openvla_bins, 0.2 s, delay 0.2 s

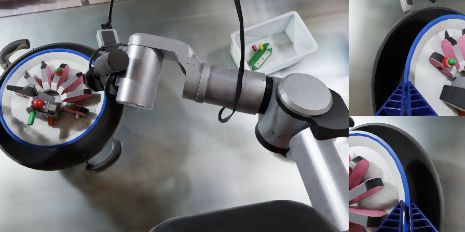R -184 -93 758, -47 -12 87, 87 -19 45, 11. L -435 -6 722, 6 -35 94, 87 -44 -22, 7. Camera 838, 0 -31 -95

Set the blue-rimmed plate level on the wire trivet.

127 125 125 129 127 128 0 127 124 125 131 127 128 0
